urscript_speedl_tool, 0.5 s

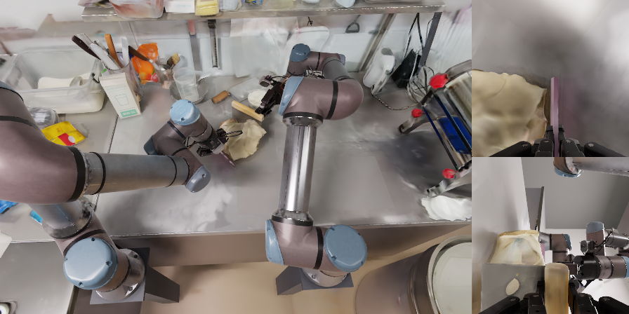R 93 814 713, -64 2 -77, -1 -100 -1, 28. L -69 846 560, 25 94 22, -72 33 -61, 6. Camera 923, 0 85 53, 100 0 0

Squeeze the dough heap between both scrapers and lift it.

speedl(in_tool([-0.001, 0.002, 0.006, 0.00, 0.00, 0.00]), a=5) # right
rq_move(254) # right
speedl(in_tool([-0.002, -0.010, 0.003, 0.00, 0.00, 0.00]), a=5) # left
rq_move(254) # left
